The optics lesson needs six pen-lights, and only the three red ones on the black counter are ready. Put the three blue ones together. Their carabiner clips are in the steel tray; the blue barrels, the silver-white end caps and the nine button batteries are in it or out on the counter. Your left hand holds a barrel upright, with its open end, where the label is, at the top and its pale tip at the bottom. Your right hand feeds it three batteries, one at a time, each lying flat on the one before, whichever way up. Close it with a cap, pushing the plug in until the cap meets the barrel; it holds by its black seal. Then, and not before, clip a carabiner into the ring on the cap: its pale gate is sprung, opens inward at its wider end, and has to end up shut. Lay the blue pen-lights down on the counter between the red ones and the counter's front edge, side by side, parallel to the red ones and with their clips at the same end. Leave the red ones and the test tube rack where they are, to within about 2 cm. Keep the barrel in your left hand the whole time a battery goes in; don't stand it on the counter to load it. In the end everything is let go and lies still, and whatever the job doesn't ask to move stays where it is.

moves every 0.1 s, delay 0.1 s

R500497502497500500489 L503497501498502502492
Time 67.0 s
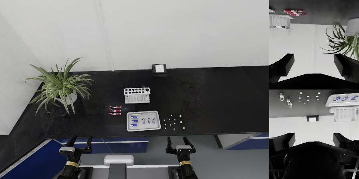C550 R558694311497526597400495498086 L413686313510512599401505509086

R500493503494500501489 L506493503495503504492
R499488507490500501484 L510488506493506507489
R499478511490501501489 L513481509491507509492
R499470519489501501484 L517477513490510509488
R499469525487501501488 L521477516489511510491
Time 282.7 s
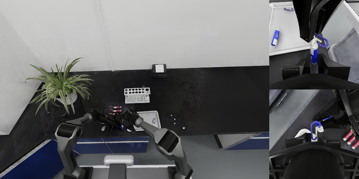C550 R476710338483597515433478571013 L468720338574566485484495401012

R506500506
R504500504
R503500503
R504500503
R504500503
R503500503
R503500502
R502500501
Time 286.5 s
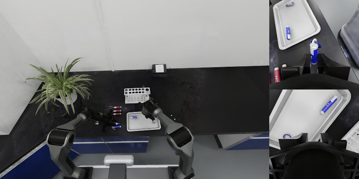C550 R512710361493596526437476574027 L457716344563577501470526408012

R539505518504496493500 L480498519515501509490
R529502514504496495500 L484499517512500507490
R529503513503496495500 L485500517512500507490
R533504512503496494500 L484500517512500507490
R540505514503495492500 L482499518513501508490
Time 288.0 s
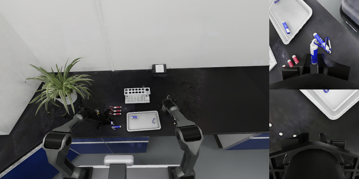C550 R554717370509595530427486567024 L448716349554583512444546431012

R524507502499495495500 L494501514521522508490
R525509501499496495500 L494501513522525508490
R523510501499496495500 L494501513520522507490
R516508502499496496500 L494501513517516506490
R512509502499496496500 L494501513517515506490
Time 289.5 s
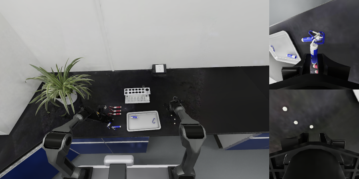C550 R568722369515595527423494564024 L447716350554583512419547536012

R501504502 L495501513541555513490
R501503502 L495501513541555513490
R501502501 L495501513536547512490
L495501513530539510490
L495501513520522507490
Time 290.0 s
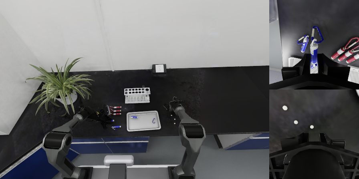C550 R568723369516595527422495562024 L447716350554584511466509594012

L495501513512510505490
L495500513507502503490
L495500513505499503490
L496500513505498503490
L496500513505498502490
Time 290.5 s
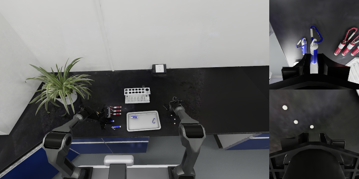C550 R568723369516595527422495562024 L447716350553584511486496599012

L496500512504498502490
L497500509503499501490
L499500505
L499500502
hold
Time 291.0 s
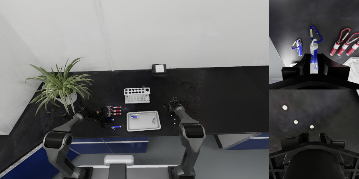C550 R568723369516595527422495562024 L446716353551584515485492599012

hold
hold
L505507500498501500490
L510515500496502501490
L517515501497505501490
L524513500498507500490
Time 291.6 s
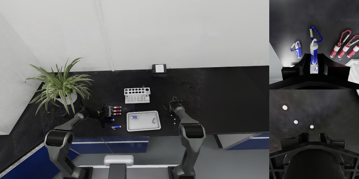C550 R568723369516595527422495562024 L447719353551585513486494599012

L525509499498507500490
L524508499499507500490
L522508499499506500490
L519509498498505500490
L514509499498504500490
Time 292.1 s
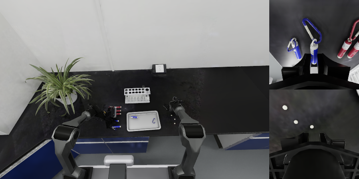C550 R568723369516595527422495562024 L455724354551586506495496600012

L511510498497503500490
L507509498497502500490
L505507498
L504503497
L504501497
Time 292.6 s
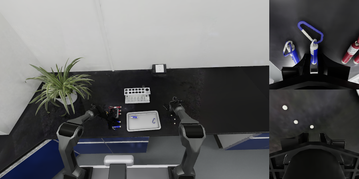C550 R568723369516595527422495562024 L458728354551586502497499600012

L504501496499501500514
L504500496499501500507
L504500496
L503501496
L503501496
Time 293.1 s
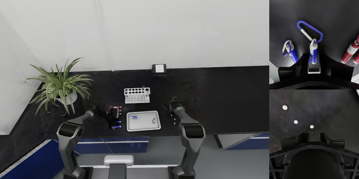C550 R568723369516595527422495562024 L458728354551586503497499600019

L503501496
L502500496
L501501497
L500502497
L501492499501500500500
L502483502504500499500
L504477504505501499500
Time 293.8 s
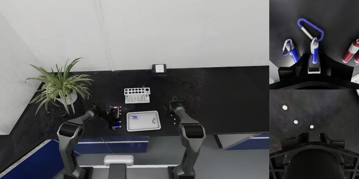C550 R568723369516595527422495562024 L459728354551586502497499600019

L506472506507501498500
L515473512506502498500
L524475517505504498500
L532479520503504498500
L536485520501504499500
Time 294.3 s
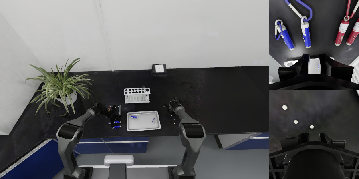C550 R568723369516595527422495562024 L465720358553584507500492600019

L529490515500503500500
L530491514500503500505
L533491514501504500505
L533490514501503499500
L530490511501502499500
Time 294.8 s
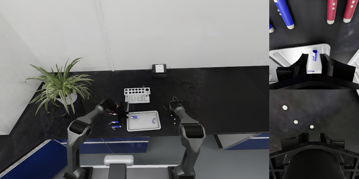C550 R568723369516595527422495562024 L479720364553585501507494600023

L525489510502502499500
L521488509
L518487508503501499500
L512487507503500499500
L510487507503500499500
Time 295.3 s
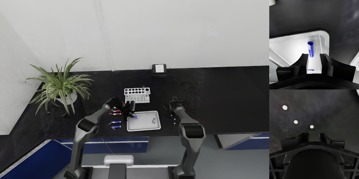C550 R568723369516595527422495562024 L488721366552585498511496599023

L509488507503500499500
L509488507503499498500
L509488506503499498500
L510487506503500498500
L509486507503500498500
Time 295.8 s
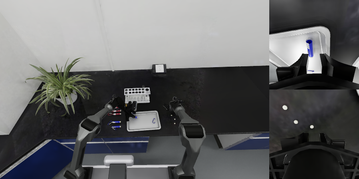C550 R568723369516595527422495562024 L492723366551586496512497599023

L506484507504499498500
L504484507504499498500
L502483507504499498500
L502483507504499498500
L502482506504499498500
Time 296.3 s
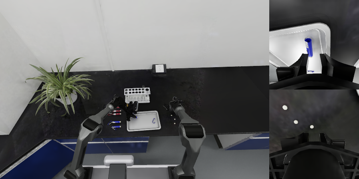C550 R568723369516595527422495562024 L493724366551586495512498599023

L502482507505499498500
L501484506504499498500
L501486505504499498500
L501491503
L500496502
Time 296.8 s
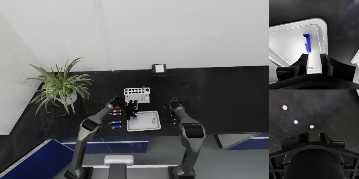C550 R568723369516595527422495562024 L494720367552585497512496599023

hold
L500502501
hold
hold
hold
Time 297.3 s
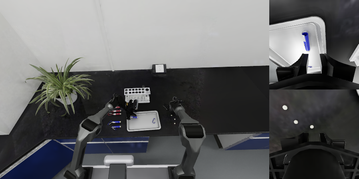C550 R568723369516595527422495562024 L494719367552585499512494599023

hold
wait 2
L499505495498500501500
L498511489
L498515489497500502500
L500516492497501502500
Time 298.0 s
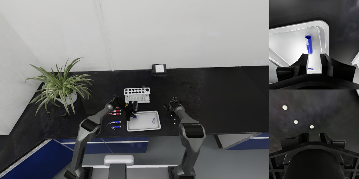C550 R568723369516595527422495562024 L493722366551586497511496599023

L501514496497501501500
L500516496496500501500
L500513497497500501500
L500509498
L500506498
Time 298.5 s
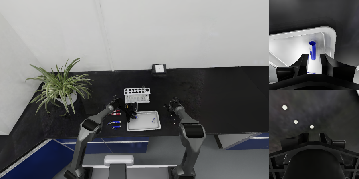C550 R568723369516595527422495562024 L493726364551586495511499599023

L500505498
L500506497
L500505498
L500507497498501501500
L500509497
L500507498498501501477
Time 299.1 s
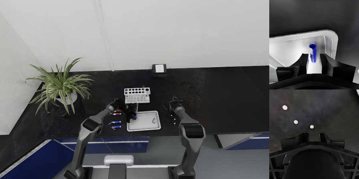C550 R568723369516595527422495562024 L493727364550586494511500599023

L500505498499500501477
L500504498499500501489
L500504499499500501489
L500504497499500501489
L500504497
L500504498
L500504498
L499503498
L499491498501501500490
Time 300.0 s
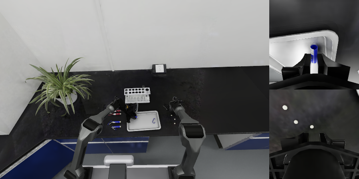C550 R568723369516595527422495562024 L493728364550586494511500599012

L499478499503501498490
L489472492500499496490
L479467487497497494490
R500505499498500500500 L472471481493495491490
R500510498497501500500 L466479479490493490490
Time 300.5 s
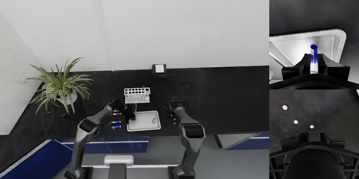C550 R568723369516595527422495562024 L490723359552585492509504600012

R500510498 L472486482491494492490
R500511497497501500500 L475489479490494491490
R500512497497500500500 L474489475488493490490
R500510497 L480490477490495490490
R500510497497501500500 L480490477490494489490
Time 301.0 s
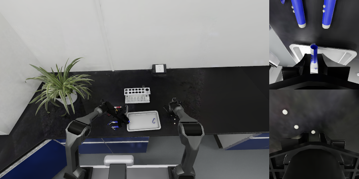C550 R568727368516596523422498562024 L478721350561578486498518598012

R500510497497501500500 L480490474489493489490
R500508497 L481491473488492488490
R500506497 L484492474488493488490
R500506497498501500483 L489497480490495490490
R500506497498501500483 L494501484490497492490
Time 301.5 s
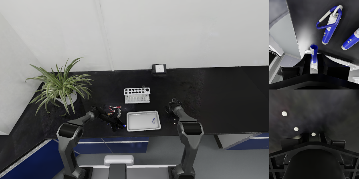C550 R569729368516596522422499562019 L469721341570570485488532594012

R499506497498501501493 L498499489481489496490
R499506497 L500496492471480499490
R497492499502500500500 L501496492459469502490
R496477500505499500500 L501496492452463503490
R483472502506496501500 L501496493451462504490
